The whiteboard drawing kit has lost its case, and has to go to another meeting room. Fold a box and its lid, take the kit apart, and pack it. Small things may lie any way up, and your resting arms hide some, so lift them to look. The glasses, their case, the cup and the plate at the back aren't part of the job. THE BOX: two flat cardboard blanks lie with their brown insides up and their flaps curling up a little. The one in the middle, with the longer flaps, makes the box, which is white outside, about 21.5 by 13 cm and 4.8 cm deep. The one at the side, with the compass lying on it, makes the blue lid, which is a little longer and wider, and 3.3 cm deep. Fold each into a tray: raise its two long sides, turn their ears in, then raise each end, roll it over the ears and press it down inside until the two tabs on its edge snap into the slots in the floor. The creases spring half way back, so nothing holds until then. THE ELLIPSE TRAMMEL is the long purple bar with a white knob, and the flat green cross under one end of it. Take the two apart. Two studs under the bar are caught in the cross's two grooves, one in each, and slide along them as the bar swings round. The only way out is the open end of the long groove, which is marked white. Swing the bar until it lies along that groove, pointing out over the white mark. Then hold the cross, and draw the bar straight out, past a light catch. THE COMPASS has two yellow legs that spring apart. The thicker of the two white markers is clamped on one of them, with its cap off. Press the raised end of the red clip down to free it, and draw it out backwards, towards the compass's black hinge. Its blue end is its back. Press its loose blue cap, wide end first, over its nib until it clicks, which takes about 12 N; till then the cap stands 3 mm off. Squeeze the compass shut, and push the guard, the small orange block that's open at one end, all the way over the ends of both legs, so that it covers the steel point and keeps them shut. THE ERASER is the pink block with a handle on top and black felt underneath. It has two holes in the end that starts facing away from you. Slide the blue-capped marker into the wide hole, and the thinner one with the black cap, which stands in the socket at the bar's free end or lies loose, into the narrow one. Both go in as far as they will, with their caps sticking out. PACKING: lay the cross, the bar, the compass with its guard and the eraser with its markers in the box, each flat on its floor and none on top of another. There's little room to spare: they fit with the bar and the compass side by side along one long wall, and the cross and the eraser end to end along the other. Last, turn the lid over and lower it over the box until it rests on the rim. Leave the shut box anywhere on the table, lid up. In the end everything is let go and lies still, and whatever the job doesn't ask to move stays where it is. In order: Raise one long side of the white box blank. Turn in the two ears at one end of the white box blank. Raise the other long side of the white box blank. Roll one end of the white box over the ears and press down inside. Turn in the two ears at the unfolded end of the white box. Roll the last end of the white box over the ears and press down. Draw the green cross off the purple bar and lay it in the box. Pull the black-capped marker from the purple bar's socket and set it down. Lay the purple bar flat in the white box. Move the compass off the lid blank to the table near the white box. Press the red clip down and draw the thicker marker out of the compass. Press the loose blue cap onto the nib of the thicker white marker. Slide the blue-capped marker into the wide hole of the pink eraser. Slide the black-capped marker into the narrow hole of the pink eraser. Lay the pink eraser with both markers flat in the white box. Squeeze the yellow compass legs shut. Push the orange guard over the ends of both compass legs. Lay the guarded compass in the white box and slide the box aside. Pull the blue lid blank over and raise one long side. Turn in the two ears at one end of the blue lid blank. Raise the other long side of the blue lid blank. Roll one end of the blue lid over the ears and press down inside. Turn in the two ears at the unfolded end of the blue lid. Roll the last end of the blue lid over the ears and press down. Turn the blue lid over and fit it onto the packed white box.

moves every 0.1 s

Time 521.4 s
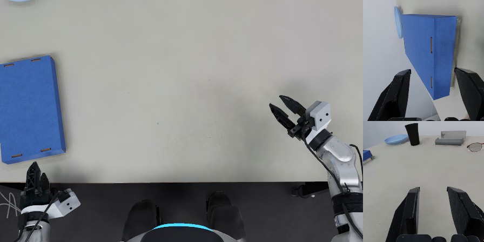C573 R553699324435515575576516563030e580680245 L416714290483537591506593464047e453705213

hold
hold
hold
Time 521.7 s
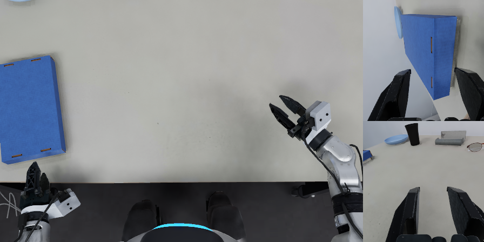C573 R553699324435515575576516563030e580680245 L416714290483537591506593464047e453705213

done
